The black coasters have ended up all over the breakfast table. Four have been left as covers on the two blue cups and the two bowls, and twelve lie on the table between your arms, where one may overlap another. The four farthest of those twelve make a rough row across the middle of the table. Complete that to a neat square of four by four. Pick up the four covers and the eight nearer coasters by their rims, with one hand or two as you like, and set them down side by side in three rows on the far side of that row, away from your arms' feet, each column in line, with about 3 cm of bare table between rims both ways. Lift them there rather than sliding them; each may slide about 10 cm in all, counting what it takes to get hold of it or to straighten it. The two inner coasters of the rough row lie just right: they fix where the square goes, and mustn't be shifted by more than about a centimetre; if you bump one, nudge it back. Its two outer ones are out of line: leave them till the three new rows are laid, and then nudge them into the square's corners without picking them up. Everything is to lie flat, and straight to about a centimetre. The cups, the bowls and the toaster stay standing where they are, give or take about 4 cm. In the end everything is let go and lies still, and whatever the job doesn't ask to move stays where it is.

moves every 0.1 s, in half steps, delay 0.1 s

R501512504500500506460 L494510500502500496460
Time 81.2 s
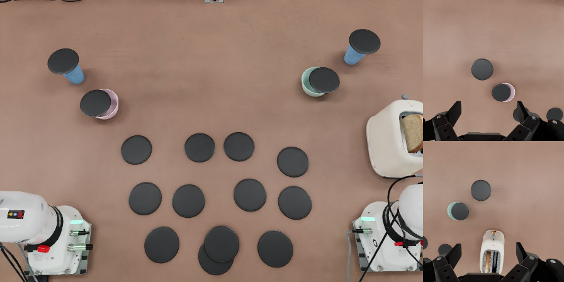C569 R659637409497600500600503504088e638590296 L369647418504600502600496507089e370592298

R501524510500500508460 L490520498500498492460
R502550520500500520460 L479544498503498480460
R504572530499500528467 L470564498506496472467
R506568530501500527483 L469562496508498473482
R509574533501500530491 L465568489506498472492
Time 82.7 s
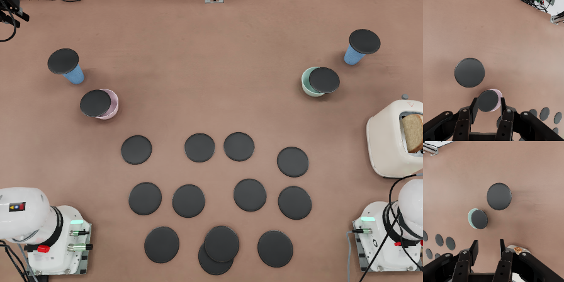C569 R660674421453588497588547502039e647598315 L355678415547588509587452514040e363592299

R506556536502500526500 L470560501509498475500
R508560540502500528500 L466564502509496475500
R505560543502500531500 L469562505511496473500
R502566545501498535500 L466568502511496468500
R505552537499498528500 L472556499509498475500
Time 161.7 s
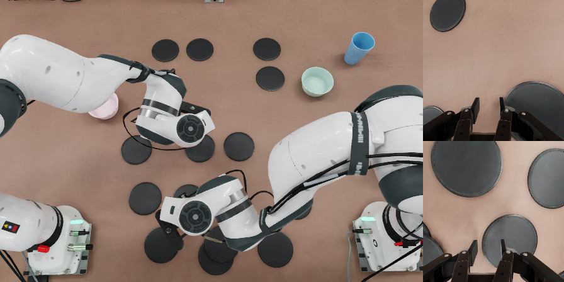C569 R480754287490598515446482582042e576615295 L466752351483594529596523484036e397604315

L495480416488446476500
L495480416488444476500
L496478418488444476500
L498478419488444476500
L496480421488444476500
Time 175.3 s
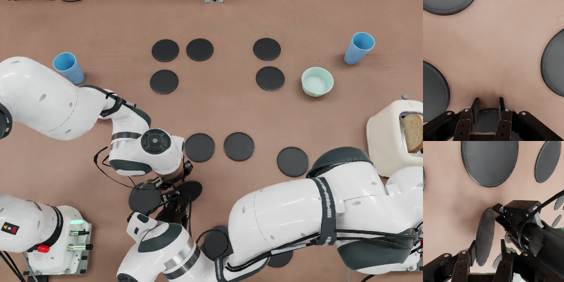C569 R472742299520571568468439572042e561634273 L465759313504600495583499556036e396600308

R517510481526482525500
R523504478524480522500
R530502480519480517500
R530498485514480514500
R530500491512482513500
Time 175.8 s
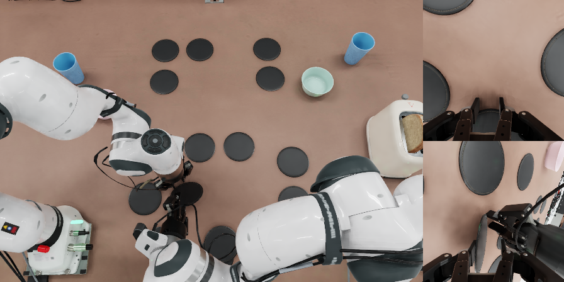C569 R471741297502559581471423557042e563632268 L465759312504600495583499556036e396600308

R530504494505486509460
R530508494501492504460
R528510492497496500460
R524512494496498498473
R524512494496498498489
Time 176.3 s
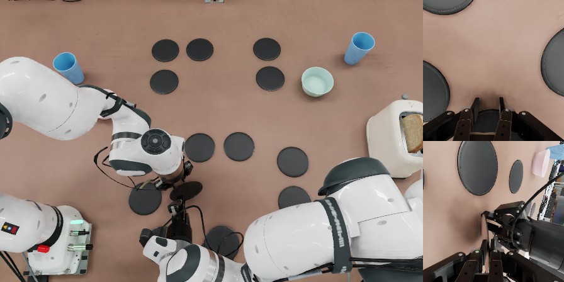C569 R471740297495555583472419552008e565628267 L465759312504600495583499556036e396600308

R523512495496498498492
R521508499497498497492
R517504503499500499493
R513500505
R508498506
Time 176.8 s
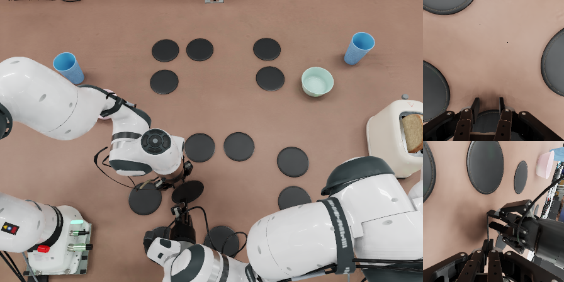C569 R474742295494557582471420553006e566627267 L465759312504600495583499556036e396600308

R506498506
R503498506
R501498504
R501498504
R501498504
R501498504
R501498504
R501498504
R501498504
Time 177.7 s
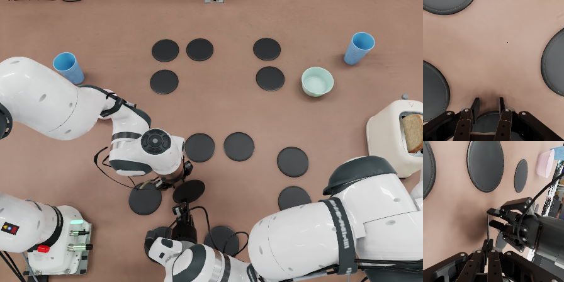C569 R474742296494557582471420553006e566626267 L465759312504600495583499556036e396600308

R498498504
R498500504
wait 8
L498496504
L497492508
L496486510
L496482510
L496482507
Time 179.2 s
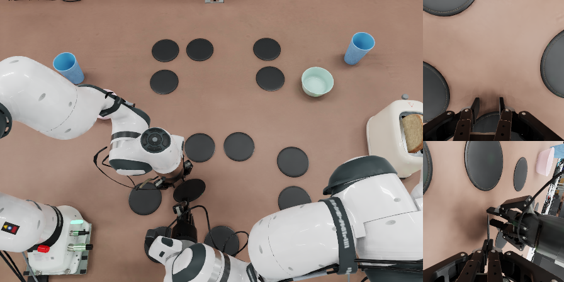C569 R475741297495557582472420553005e566626267 L465759313504600494582500557036e396600308

R496502496 L493484504
R494504494 L493486501
R494506494 L493488501
R497494491 L493488501
R500482489 L493488504
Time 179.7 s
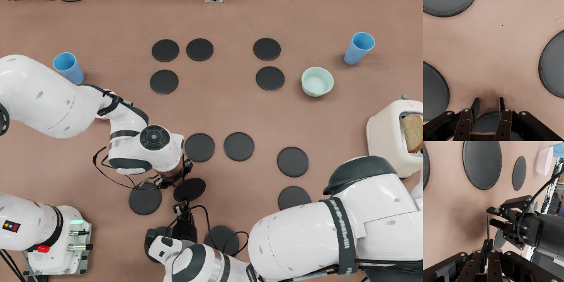C569 R475741296495556583472420553005e566626266 L465758313505600494583500557036e394599308

R507456487 L490478504503504503500
R516432488499500501495 L487470507503504503500
R527418513498500504495 L464462509503510506500
R536414538500500506495 L442458511501516510500
R544432569500500506495 L415464512501520513500
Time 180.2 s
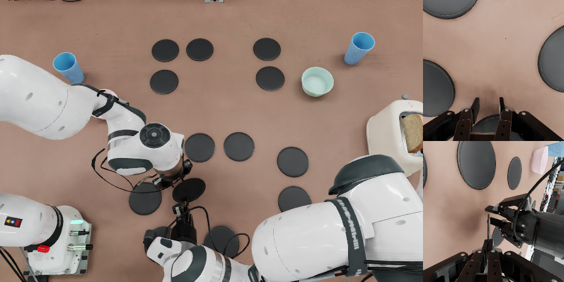C569 R475733296495556583475419553005e569622267 L463754312503600491585502552036e391597305

R546458592498500507495 L396472513501522516500
R544484602497500506495 L389480517502524517500
R533494576 L412488520505518514500
R529496571500496508495 L412492520507518516500
R523500559498494510495 L415490523505518514500
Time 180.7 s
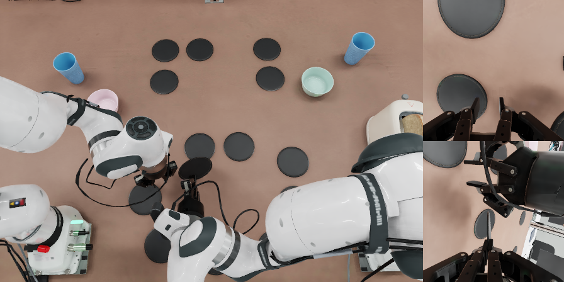C569 R482728315498555583478418554005e574615273 L448751309495599485591511540036e386592291

R523504559497494511495 L407488533507522516500
R519504540494492508495 L422486546515518516500
R519504543493492510495 L440478535518520513500
R519502549494492511495 L454470513512522510500
R521502557494494511495 L456466495507524507500
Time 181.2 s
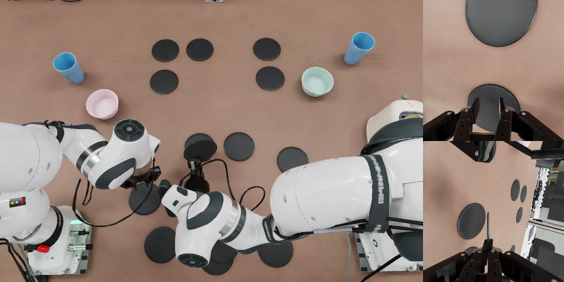C569 R485728329498555584482417553005e576612278 L433751307485598485594519529036e391590271

R519504540494494511495 L469468502508518506500
R517506541493492510495 L483466491508518500500
R516506546494492511495 L498464477509520497500
R518506554494492511495 L504460460506524494500
R515504539494494511495 L505464473509520495500
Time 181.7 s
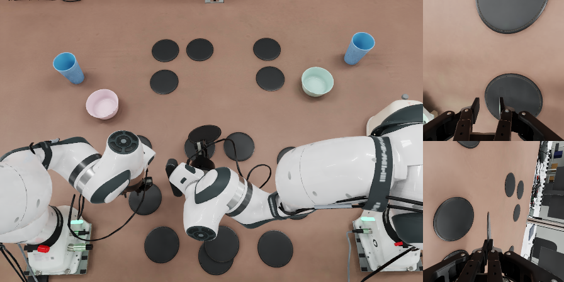C569 R489728344497555584486417554005e578610283 L428749298481597486596521516036e387592255

R517504541493494510495 L525464477510520490500e444522404
R516504543494494511495 L542464477509520486500e447520418
R517504553494492511495 L554466470506524483500
R513506537494492508495 L549470479506518486500
R515506541493492510495 L561472477506520486500
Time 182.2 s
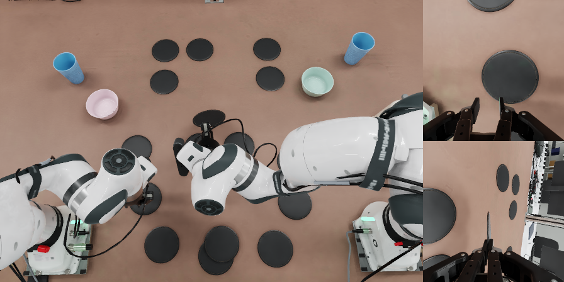C569 R493728359496554584489416554005e580610288 L432746290486598490599515504036e381594244

R513506543494494511495 L577474476505520485500
R514506553494494511495 L597474471505524482500
R512506536493494510495 L588476480503518483500
R512508538493492510495 L588478477503518483500
R509508541494492511495 L587482475500516483500e508496514
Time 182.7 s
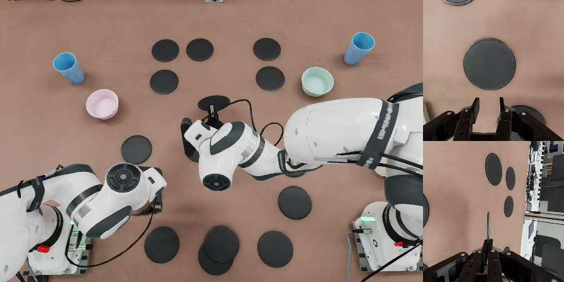C569 R497728373496555584493416554005e581609293 L441745285490599494599509493036e378594242

R510508551494494511495 L593482470499518482500
R506510536493494510495 L580484474498514486500
R505512540493494510495 L570484481496510487500
R499512545494492511495 L563486487495506489500
R499512557494494511495 L561486492495506489500
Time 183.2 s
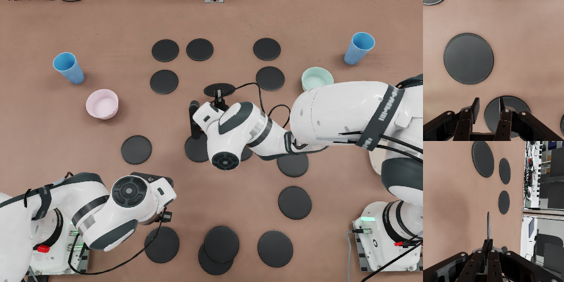C569 R502727386495555584497416555005e583609298 L449744280495600496599504484036e379594242

R493514542494494511495 L554488496496504490500
R492518546494494511495 L547486497495502491500
R489522552494492511495 L541486500496500493500
R489526563494494511495 L538486502496500493500
R486528549494494508495 L538486505496500493500
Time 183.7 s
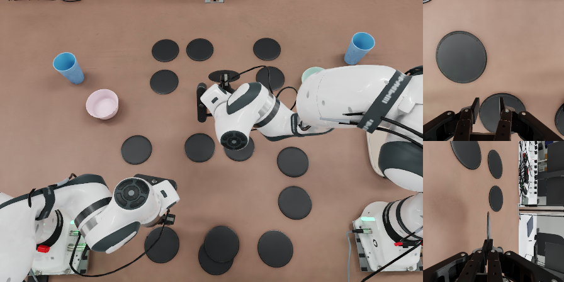C569 R507725400494555584501416555005e585610303 L451744279496600496598503483036e380594243

R486530552494494508495 L538486505496500493500e510498510
R483530555496492510495 L531488504497500494500e508498506
R486528566494492511495 L521492502
R483528549496492510495 L510496499
R486528555494494511495
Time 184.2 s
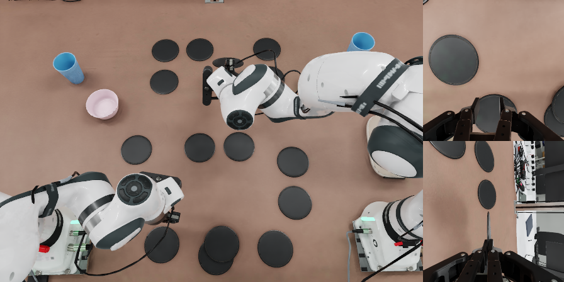C569 R510726414494555584504416555005e585613309 L456742280500600494598499483036e381594244

R484530556494494511495
R486528566494494511495 L496500498
R482528550496492510495 L497500500
R483530555496492510495 L497500500
R482530559494492511495
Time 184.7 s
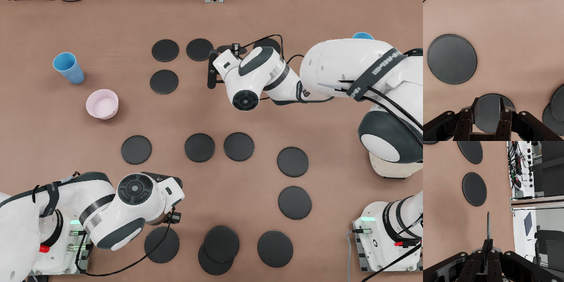C569 R514726428494554584508417555005e585617315 L456742279500600494598499483036e381594245

R486530569494494511495
R482530553494492511495 Le498506483
R482538553494492508495 Le498508480
R479544548494492508495 L497500503
R476546545494492508495 L496498507
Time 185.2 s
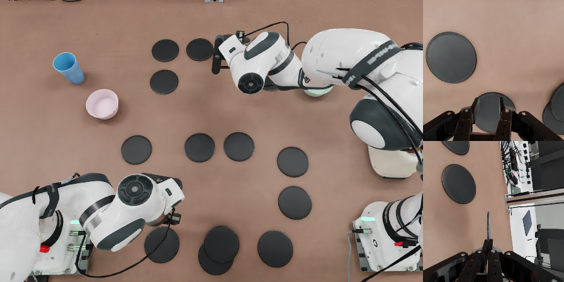C569 R517727441493554584512417555005e585622322 L456743279500600493598499483036e381594244

R475544532494492508495 L497496508
R473548521494490508495 L497496508
R470550509496490507495 L497496506
R470550504496490507495 L497498503
R469548499496492507495
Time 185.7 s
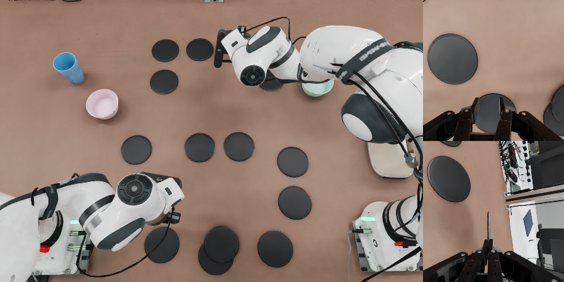C569 R519731448492554584513417554005e585628327 L456742280499600495598500483036e381594243

R470546498494492508495
R470538495494492508495
R472538491493492507495 Le502504493
R472538488493492507495 Le502504490
R472542485493492507495
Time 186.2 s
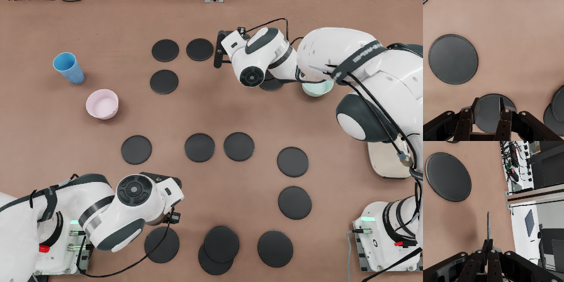C569 R518734450492554584513417554005e584631328 L456742279499600494598500483036e381595241

R472540485494492506495
R472536485494492506495
R472532485496492507495
R472526485496492507495
R472524485496492507495
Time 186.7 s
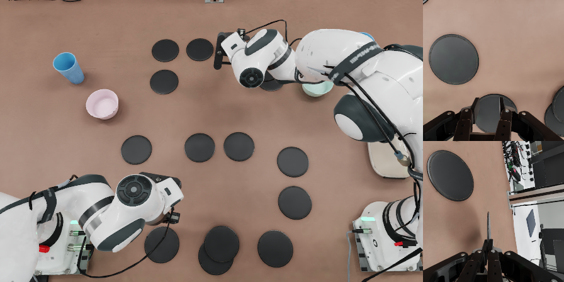C569 R518736450492554584513417554005e583632329 L455742280499600495598500483036e381595240

R474524484494492506495
R476522487494494506495
R482518490496496504495
R490510496
R496504498
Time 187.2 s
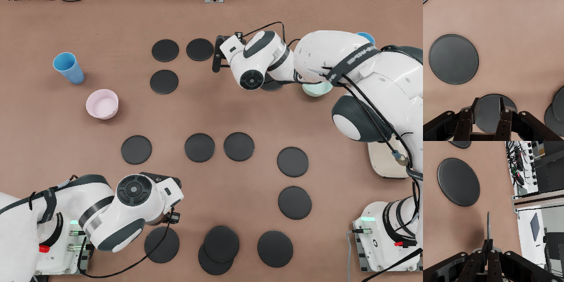C569 R515740448488556582514419557005e583633329 L455742280499600495598500483036e381595240

hold
R501496501
R501496499
hold
hold
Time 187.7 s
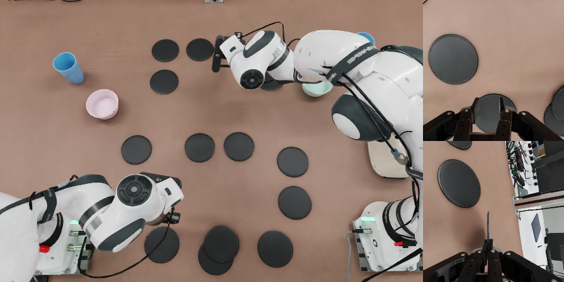C569 R514740448488556582514419557005e583634330 L456742280499600495598500483036e382595240

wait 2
R503498497
R503498497
R517502503 L510500499499504499506
R531504506 L520502498499508499506
R531518506 L544506494497520494506
R525530503 L564510489497530491500
R516534499 L585514485495540489500
R507534496 L601514478490544487500
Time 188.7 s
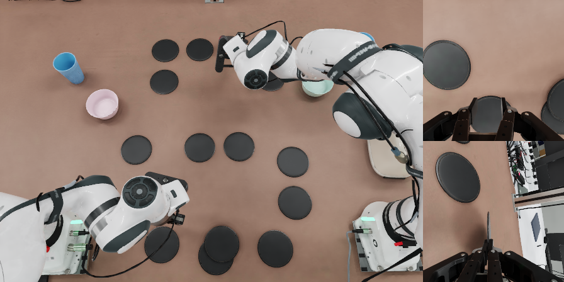C569 R518742449488555582513419557005e584634331 L461743280500600498595499470042e386596242

R503526497 L593510475486536486500
R500520500 L603502471483538483500
R499516501 L611494472484540480500
R499516501 L598490476489536483500
R499518501 L605490477492536480500
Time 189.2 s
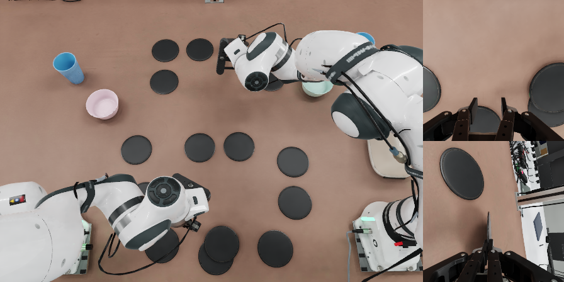C569 R518744449488556582513419557005e584635331 L475748277503599490585492447042e399596251

R499518501 L608492480495538480500
R499518501 L595494487498534483500
R499518501 L599502491500536486500
R499518501 L606508493502538484500
R499516501500500500517 L602516494502536484500
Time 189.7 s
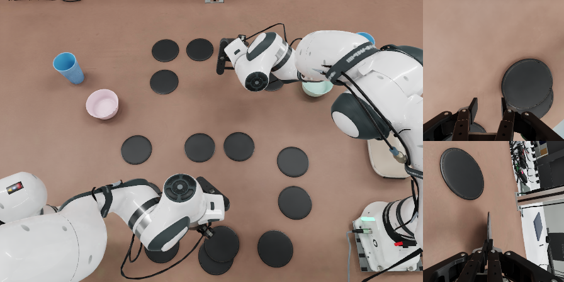C569 R518744449488556582514419557005e583636331 L488750273508598484569483430042e408600250

R500514503500500500517 L592522498500530486500
R497514497500500500517 L571518502502520487500
R495510489501500501507 L554510504502512490500
R492506483 L545494504502506490500
R489502477 L541480500502502490500
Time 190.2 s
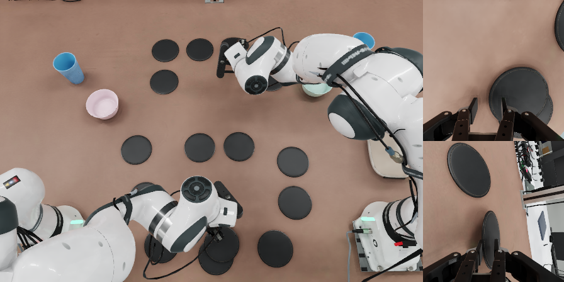C569 R518750447487557581514420558022e582638332 L495758273507598483559482421042e416607246

R491502476 L541470500500500489500
R492502474 L540466498500500489500
R495504472 L540466498500500489500
R499506470 L538466500500500489500
R499492465 L534468501499500490500
